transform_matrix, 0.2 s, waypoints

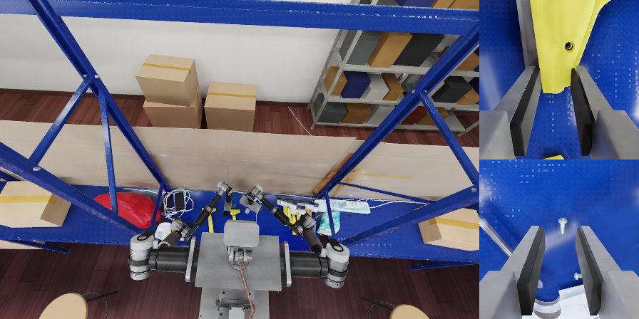R 389 -78 45, 8 -5 -100, 49 87 0, 17. L 378 85 27, -7 7 -100, -100 5 7, 16. Camera -87 15 1464, 53 0 -85, 4 -100 2
right matrix: -0.865 0.495 0.084 0.389 0.492 0.869 -0.052 -0.078 -0.099 -0.004 -0.995 0.045; gripper: 0.017
left matrix: -0.050 -0.996 -0.070 0.378 -0.997 0.046 0.065 0.085 -0.062 0.073 -0.995 0.027; gripper: 0.016

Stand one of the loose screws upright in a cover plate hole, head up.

right matrix: -0.862 0.501 0.081 0.389 0.498 0.865 -0.058 -0.078 -0.099 -0.009 -0.995 0.035
left matrix: -0.043 -0.997 -0.069 0.379 -0.997 0.038 0.066 0.087 -0.063 0.072 -0.995 0.027; gripper: 0.015
